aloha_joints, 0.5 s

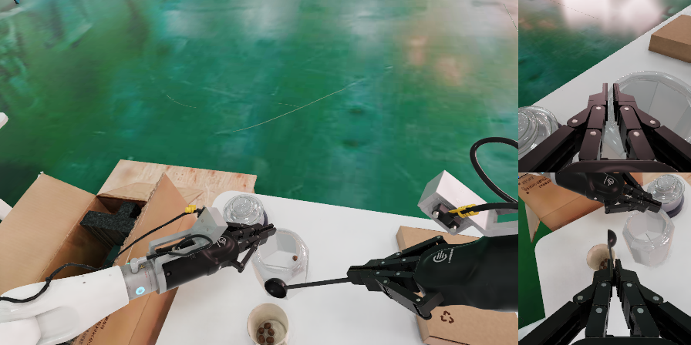R joints 88 -46 -48 80 -73 -80 54, 404 -9 302, 9 76 -64, 89 -35 -29, 3. L joints -47 49 35 -45 35 50 28, 535 156 140, 66 -66 -36, -71 -70 -3, 6. Camera 222 36 729, 60 23 -76, 23 -97 -11
[-0.816, 0.857, 0.603, -0.777, 0.610, 0.876, 0.488, 0.06, 1.541, -0.804, -0.846, 1.394, -1.268, -1.392, 0.946, 0.03]

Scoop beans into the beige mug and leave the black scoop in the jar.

[-0.813, 0.855, 0.609, -0.781, 0.613, 0.874, 0.485, 0.00, 1.969, -1.210, -1.195, 0.945, -1.407, -1.443, 2.175, 0.00]
